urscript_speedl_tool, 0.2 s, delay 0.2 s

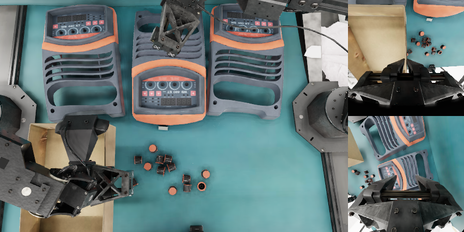R -11 463 284, -35 93 12, 31 -1 95, 63. L -139 529 -35, 9 100 2, 100 -9 2, 2. Camera 675, 1 98 20, 100 -1 0

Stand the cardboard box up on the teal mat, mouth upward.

speedl(in_tool([0.000, 0.000, 0.000, 0.00, 0.00, 0.00]), a=5) # right
rq_move(0) # right
speedl(in_tool([-0.026, -0.066, 0.068, 0.14, -0.01, -0.02]), a=5) # left
rq_move(255) # left
